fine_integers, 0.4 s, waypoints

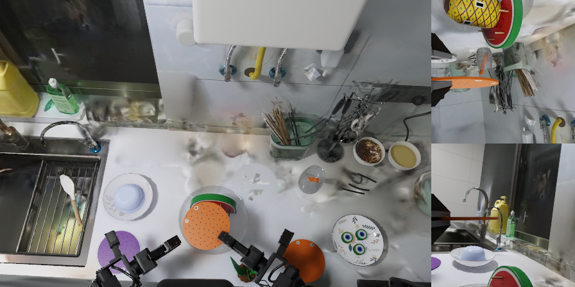R 284 -65 188, 55 83 -1, 10 -7 -99, 4. L 266 80 171, 61 -79 -9, -3 -14 99, 26. Camera 52 -26 1252, 45 0 -89, 5 -100 2
28422,-6474,18805,-15623,3693,-5557,408,26600,8028,17140,16293,4591,5800,2641

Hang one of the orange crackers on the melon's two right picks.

30357,-8479,17814,-17091,-1082,-6202,0,26183,6294,13697,19820,1682,6721,2680
